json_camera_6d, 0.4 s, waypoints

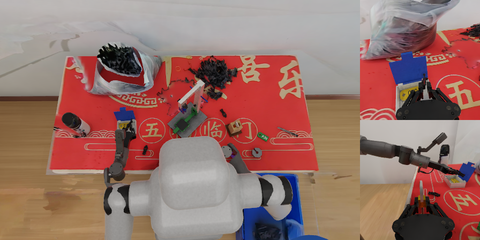R -38 176 1106, -100 6 -2, -6 -95 31, 15. L -259 31 1172, 8 -79 60, 100 7 -4, 10. Camera 1200, 0 -32 -95
{"right": {"position": [-0.038, 0.176, 1.106], "rotation": [0.001, -0.308, -0.951, -0.061, -0.950, 0.308], "gripper": 0.015}, "left": {"position": [-0.259, 0.031, 1.172], "rotation": [0.012, -0.604, -0.797, 0.997, 0.073, -0.040], "gripper": 0.010}}

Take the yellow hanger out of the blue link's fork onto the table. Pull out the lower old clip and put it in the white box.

{"right": {"position": [-0.038, 0.181, 1.121], "rotation": [0.004, -0.309, -0.951, -0.067, -0.949, 0.308], "gripper": 0.000}, "left": {"position": [-0.263, 0.034, 1.180], "rotation": [0.008, -0.610, -0.792, 0.997, 0.062, -0.038], "gripper": 0.000}}
